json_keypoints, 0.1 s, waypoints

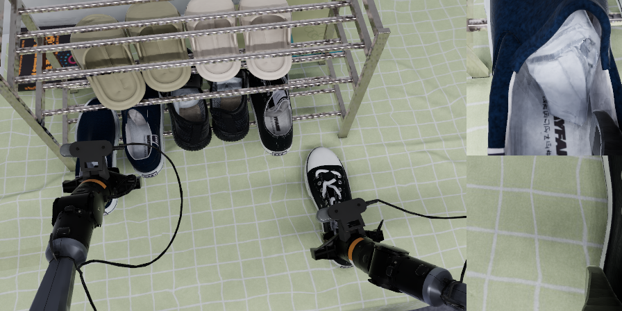R 236 -160 57, 46 15 -87, 17 -98 -8, 27. L 403 276 123, 60 -5 -80, -7 -100 1, 9. Camera 12 75 1017, 41 -5 -91, -13 -99 0
{"right": {"points": [180.6, -177.8, 161.6, 232.1, -136.5, 58.6, 239.8, -182.7, 54.7]}, "left": {"points": [330.4, 282.1, 218.5, 401.8, 261.2, 123.2, 404.0, 290.5, 122.9]}}

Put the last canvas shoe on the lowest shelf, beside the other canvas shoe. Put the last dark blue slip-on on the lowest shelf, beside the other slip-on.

{"right": {"points": [180.9, -178.5, 156.1, 232.4, -135.4, 53.7, 240.6, -182.5, 49.3]}, "left": {"points": [377.7, 279.7, 229.1, 451.9, 263.4, 135.7, 453.3, 283.3, 135.5]}}
